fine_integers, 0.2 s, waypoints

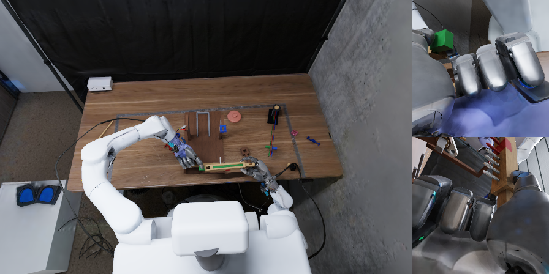R 356 -185 146, -3 98 17, -100 -2 -3, 26, tips -60 -149 236, -58 -184 236, -27 -148 136, -6 -149 133, 15 -156 127. L 348 7 156, -84 -54 -6, 4 5 -100, 16, tips -51 159 226, -50 182 227, -23 156 128, -4 159 124, 14 165 116. Camera -113 17 1304, 48 -2 -87, -4 -100 0
35645,-18526,14632,-11119,10483,12820,2596,-5996,-14870,23558,-5812,-18374,23618,-2708,-14828,13646,-584,-14937,13339,1514,-15578,12741,34767,711,15622,-8941,-16744,15628,1570,-5099,15932,22644,-5042,18248,22675,-2290,15635,12815,-447,15874,12357,1359,16513,11622

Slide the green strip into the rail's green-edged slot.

35639,-18580,14580,-11144,10495,12836,0,-6006,-14810,23579,-5804,-18351,23612,-2706,-14824,13651,-584,-14937,13339,1514,-15578,12741,34838,985,15731,-8935,-16729,15636,2650,-5286,15564,22782,-5174,18598,22784,-2290,15635,12815,-447,15874,12357,1359,16514,11622
